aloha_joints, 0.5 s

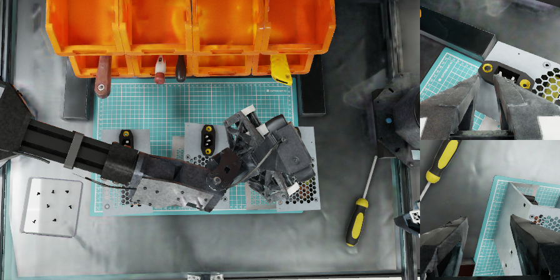R joints 65 -34 38 -16 70 -37, -193 -319 232, -15 34 -93, -25 90 37, 39. L joints -18 32 -16 -126 -51 110, -56 -143 177, 45 -66 -60, -87 -48 -12, 13. Camera -161 1 806, 16 -2 -99, -2 -100 2
[-0.312, 0.557, -0.286, -2.198, -0.885, 1.924, 0.22, 1.143, -0.598, 0.667, -0.283, 1.221, -0.641, 0.70]

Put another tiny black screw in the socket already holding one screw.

[-0.321, 0.534, -0.278, -2.191, -0.884, 1.914, 0.21, 1.143, -0.598, 0.667, -0.283, 1.221, -0.641, 0.70]
